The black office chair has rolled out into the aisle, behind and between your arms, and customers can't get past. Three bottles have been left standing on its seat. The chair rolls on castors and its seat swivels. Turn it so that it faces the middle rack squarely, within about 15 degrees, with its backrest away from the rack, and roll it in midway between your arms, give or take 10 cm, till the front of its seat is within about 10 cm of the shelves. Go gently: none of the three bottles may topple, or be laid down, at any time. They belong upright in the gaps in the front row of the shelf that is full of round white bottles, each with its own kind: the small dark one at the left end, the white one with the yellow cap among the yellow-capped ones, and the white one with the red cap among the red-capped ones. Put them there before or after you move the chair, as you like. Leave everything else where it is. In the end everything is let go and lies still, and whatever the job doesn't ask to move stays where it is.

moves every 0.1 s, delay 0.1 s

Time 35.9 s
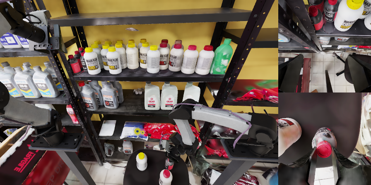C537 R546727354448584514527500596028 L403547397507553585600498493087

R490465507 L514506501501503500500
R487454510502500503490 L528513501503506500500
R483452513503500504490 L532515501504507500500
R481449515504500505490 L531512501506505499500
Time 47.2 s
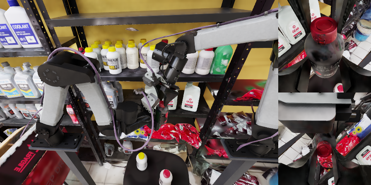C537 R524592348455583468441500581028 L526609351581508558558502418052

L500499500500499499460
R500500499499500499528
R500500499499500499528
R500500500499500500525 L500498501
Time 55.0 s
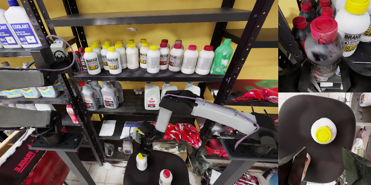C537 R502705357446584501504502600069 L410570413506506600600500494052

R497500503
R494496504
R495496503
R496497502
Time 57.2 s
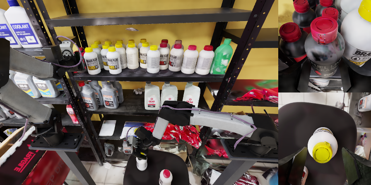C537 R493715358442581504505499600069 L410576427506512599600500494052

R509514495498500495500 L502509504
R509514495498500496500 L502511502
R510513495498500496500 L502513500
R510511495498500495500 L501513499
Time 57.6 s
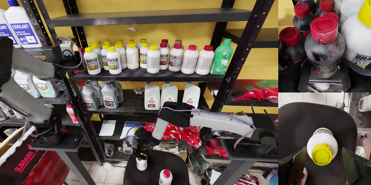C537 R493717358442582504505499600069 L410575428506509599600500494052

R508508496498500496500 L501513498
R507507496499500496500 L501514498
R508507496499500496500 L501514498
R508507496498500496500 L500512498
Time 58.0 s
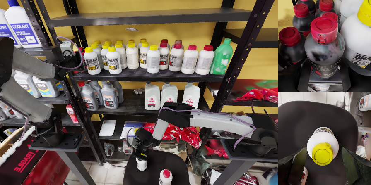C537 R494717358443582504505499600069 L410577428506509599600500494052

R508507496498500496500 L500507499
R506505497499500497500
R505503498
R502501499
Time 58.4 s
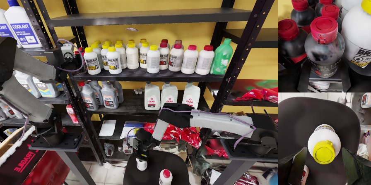C537 R495719357445584503505500600069 L410578428506508599600500494052

hold
L501502499
L501502500
L500502500
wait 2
R500500500500500500460 L499508500
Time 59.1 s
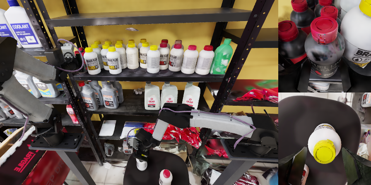C537 R496719357446584503505500600069 L410578428506508599600500494052

R500500500500500500460 L499515500
R500500500500500500460 L499518499
R500500500500500500460 L499514500
R500500500500500500460 L499507500
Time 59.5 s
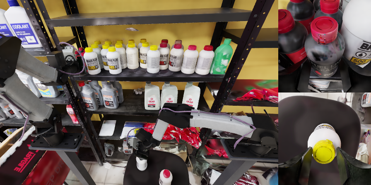C537 R496719357446584503505500600047 L410582428506509599600500494052

R500500500500500500460 L499507500
L499506499498500500516
L499507498498500500516
L499506498498500500515
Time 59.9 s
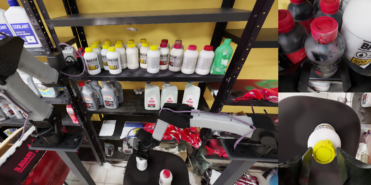C537 R496719357446584503505500600047 L410582428505506600600500495065

L500508498497501500500
L501508498497501500500
L501508498497501500500
L502508498497501500500
R498496500 L501508490497501500500
R496491501 L501508483497501500500
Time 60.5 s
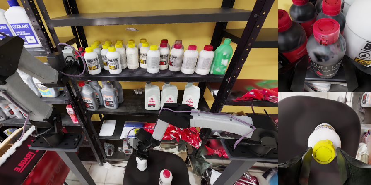C537 R496719357446584503505500600047 L410582428505507600600500495067

R494487502 L500505477497501500511
R492483503 L500496476499501500510
R490479504 L499495476499500500506
R489475505 L497501475
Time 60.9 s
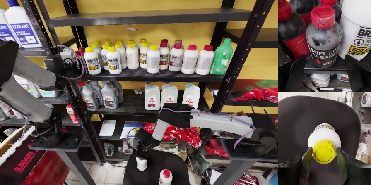C537 R496719357446584503505500600047 L410581421506505600600500494077

R488460505 L498501473495502500500
R487445506 L498496473495504500500
R482444508501500503490 L500497478495504500500
R468433514503500508490 L514503478494508500500
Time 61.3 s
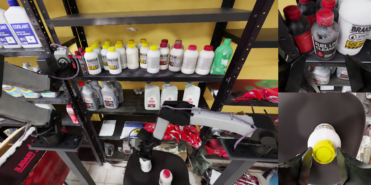C537 R503716353454589499506504600047 L409575414507501600600501493077

R460439518504500511490 L515513484491507500500
R462433516504500511490 L523512480491509501500
R466438515504500510490 L524510481493508501500
R471433512503500509490 L533510479494510501500
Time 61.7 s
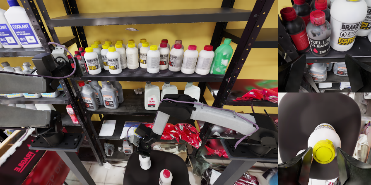C537 R500706355452588500505503600047 L415575410515503599599500485077

R471429512503500509490 L537513479494510501500
R472430512503500508490 L533517482492508501500
R473427512503499509490 L529517483493505502511
R476425511503499509490 L525516483494503502511
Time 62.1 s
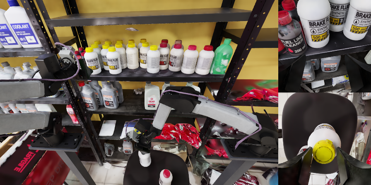C537 R499694355451587501505502600047 L429575404530504595595500470080

R481431509503499508490 L521516484494502502507
R485431508503497507490 L519515484495501502500
R489430508503496508490 L520514484495501502500
R492436507502496507490 L517514485496501502500
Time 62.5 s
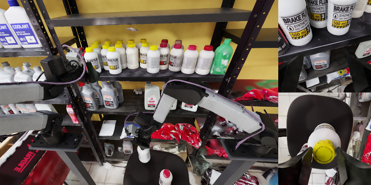C537 R500681355451587501505502600047 L440578399539506592592501461087

R495435507502494508490 L517513484496500502500
R497434506502492509490 L517513483496500501500
R498439505501492508490 L515511484497500501500
R502439505501491509490 L513512484497500501500
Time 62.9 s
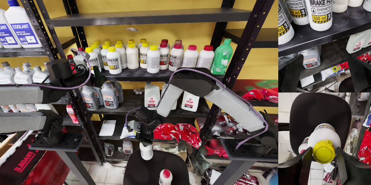C537 R504670353453588499501502600047 L450581393547508588588501453087

R505439505501490509490 L514511483497500501500
R506444503501490509490 L513508484
R509444502501489509490 L513507483499500500500
R511444500501488509490 L513508483499499501500
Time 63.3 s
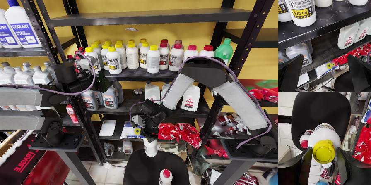C537 R510660354452588496495502600047 L457583387552510585585501448087

R511448499500488509490 L512507485499500500500
R514448499500488509490 L513503484500500499500
R517450498500487509490 L512505482500500499500
R517453497500487508490 L512505482500500499500
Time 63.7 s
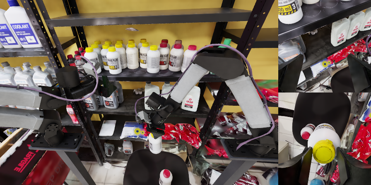C537 R519651353452587492487502599047 L464586379558511580581502441087

R518452495500486508490 L513506480500500499500
R518450494500485509490 L513506480499500499500
R516454494500486508490 L511505482499500499500
R515454493499487508490 L511505481500500499500
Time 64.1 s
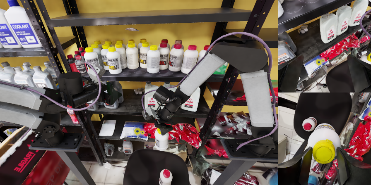C537 R527641352453587487477502597047 L471589370565513575575502434087

R513454493499487508490 L513506477500500498500
R512460492498488507490 L512506479500500499500
R510459491498488507490 L512506479500500498500
R509459491498489507490 L513505479500500497500
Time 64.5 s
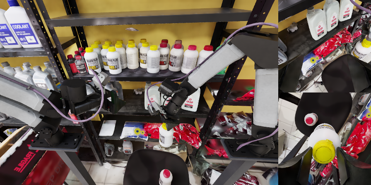C537 R532633351453587483469501595047 L477593361570515570571504429087

R507460491498490507490 L513503478500501496500
R504455492498490507490 L515504477500501496500
R502451493498489507490 L516505477500501496500
R497456495498491508490 L512501484500500495500
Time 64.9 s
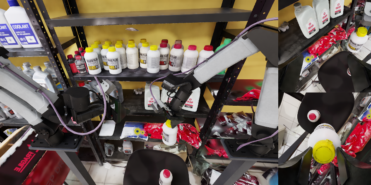C537 R537627349456587479461503592047 L483597351575516564564505423087

R492449497499491509490 L514499485500499494500
R488444497500490509490 L518497484500499493500
R484436496499490509490 L524502480500501495500
R480431495499490509490 L529500481499501493500
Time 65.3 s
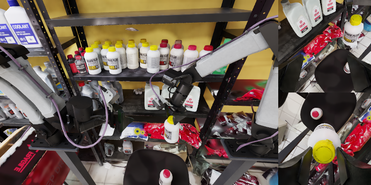C537 R536618350458587476456503590047 L488603345578517560560507420087

R479431494498490509490 L534496484499500491500
R479433489498490508490 L536497486499500491500
R482438486497490507490 L538498491500499491500
R485446486496491506490 L537498495500499491500
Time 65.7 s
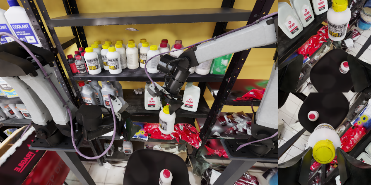C537 R529602351456586475450500586047 L497606340581515557557505418087

R490456487495493505490 L531497498500499493500
R492465488495494504490 L527496501501499494500
R494473488495494504490 L524496503501499495500
R493476488495494504490 L521500504502499497500
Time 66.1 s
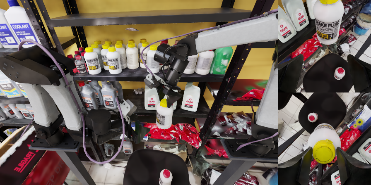C537 R527594350458586473446500584047 L506608339581510558558501418087

R493475490496495505490 L518501504
R491475491497495506490 L516500503
R491476491497496507490 L515500503
R491476491497496507490 L514501503
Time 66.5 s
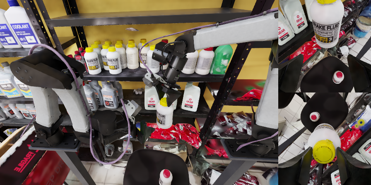C537 R526592350459587471445501583047 L509608340581509558558500419087

R492477492497496506490 L514502502
R491476492497496506490 L513503502
R492479492497496507490 L511502502
R493481492497496507490 L508502502
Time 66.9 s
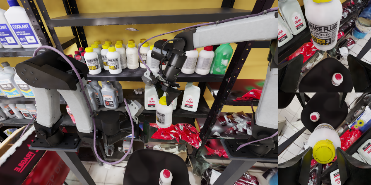C537 R525590350459587471444501583047 L512609340581508558558500419087

R495482492497497507490 L506500502
R494482492497497507490 L505500502
R494482492497497507490 L506500502
R494482492497497507490 L505500502
R494483493497497506490 L504501501
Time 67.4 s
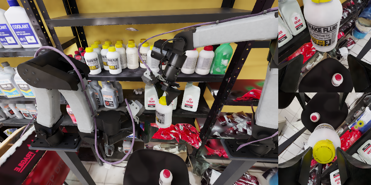C537 R525590349459586469443502582047 L513608340581507558558500419087

R495485495498498506490 L502503501
R497489497499499504490 L500503501
R500493498 L500503500
R501494500 L499502500
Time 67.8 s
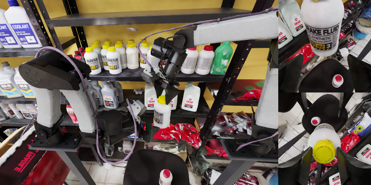C537 R524587347457584466442502581047 L514609341581507558558501419087

R501494501 L500502500
R500495501 L499502500
R500496501 L499502500
R500498502 L499502500
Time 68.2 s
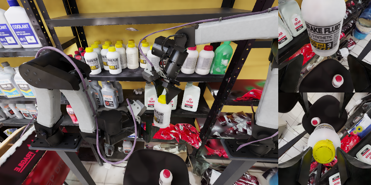C537 R524586347456583467442501581047 L514609340581507558558501419087

hold
hold
hold
hold
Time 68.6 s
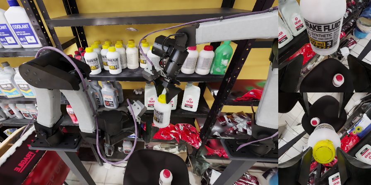C537 R524586347455583467442501581047 L513609341581508558558502419087

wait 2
L510497508499500501500
L519494516498500503500
L518494515498500503500
L519493513497501501500
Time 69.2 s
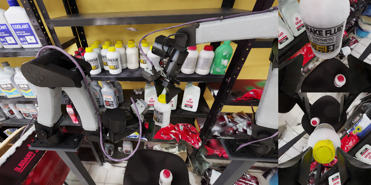C537 R524586347455583467442501581047 L517610345579511560560503420087

L518492509498502500500
L519489508498502498500
L518489509498501497500
L514493506499501497500
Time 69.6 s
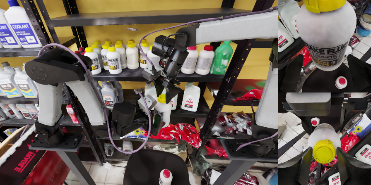C537 R524586347455583467442501581047 L522609349580513559559504419087

L513495505
L511497504
L509500504
L508501504
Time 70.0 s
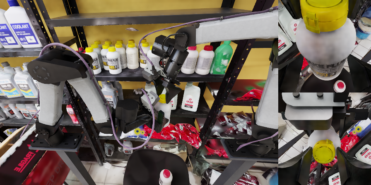C537 R524586347455583467442501581047 L525607350580511559559502419087

L509502504
L509502505500501499500
L507502504
L504502502
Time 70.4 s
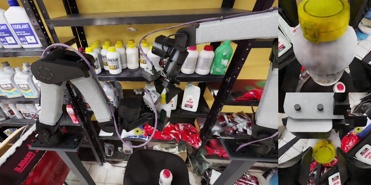C537 R524586347455583467442501581047 L527608352580511558559501419087

L503499500
L503498500
L503498500
L503498500
L503498500
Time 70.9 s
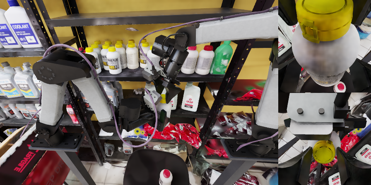C537 R524586347455583467442501581047 L527608352581512558558502419087

L502497500
L502497500
L501496500
L501497500
L501497500
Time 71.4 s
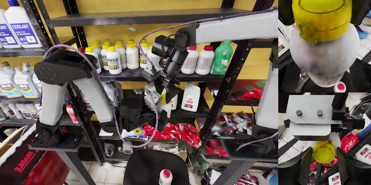C537 R524586347455583467442501581047 L528608352581512558558502419087

L501497500
hold
hold
hold
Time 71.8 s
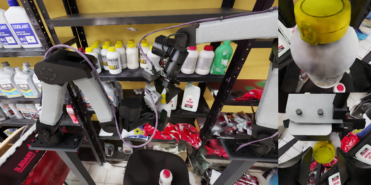C537 R524586347455583467442501581047 L528608352581511558558501419087

hold
L500500500500500500460
L500500500500500500460
L500500500500500500460
L499500501500499500460
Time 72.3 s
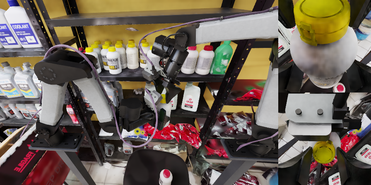C537 R524586347455583467442501581047 L528608352581511558558501418074

L499500500500499500460
R500501500500500500523 L500500500
R500501500500500500523
R500501500500500500521
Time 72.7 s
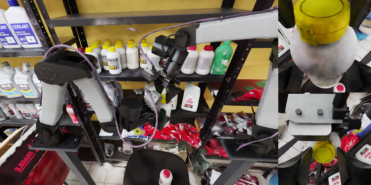C537 R523585348455583467442500581068 L528609352581512558558502418074

R501503499 L501494500
R502503499 L502489500500500496490
R502503499 L502488500500500496490
R502503499 L502488500500500496490
R514500506 L491485501500499496490
R527498514500502499500 L480481502501497496490
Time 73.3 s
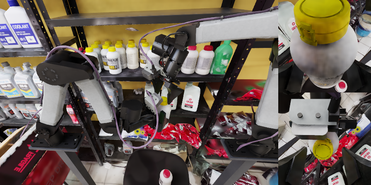C537 R523585348455583467441500581069 L527611352581514558558503418074

R538495519 L469478503501496496490
R533496510 L475477504501496495490
R532506499497502498500 L477469510501493493490
R533517492496505497500 L476464515501490493490
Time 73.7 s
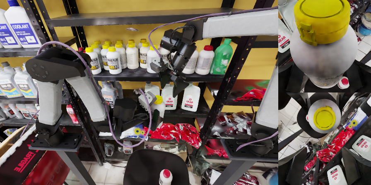C537 R532583356452583473446496584069 L520608353579514560560504420074

R530519491496506498500 L474467516501490495490
R525518497498509500500 L472466520501488496490
R521520500500510502500 L470472524501487500490
R517520499499510502500 L470483524501488503490
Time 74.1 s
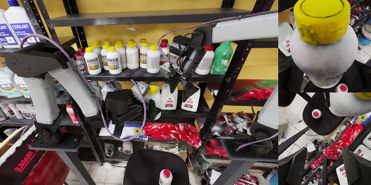C537 R542589353453584473452501587069 L515595356575506566566499425074

R516523500500511501500 L470483526501487504490
R514526502500512502500 L469483525500487505490
R512525501500511501500 L472487522500488506490
R511530502501512501500 L471483524500487505490
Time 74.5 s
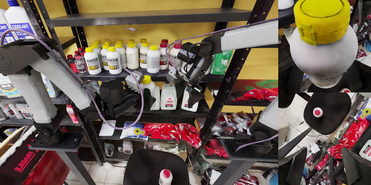C537 R549596351451584476461503592069 L509586363567505574574498433074

R508534504502512502500 L472482526500487505490
R507532504501511501500 L475485523500488505490
R504533507502510501500 L476480526500487503490
R500535509503510501500 L477475528500487502490
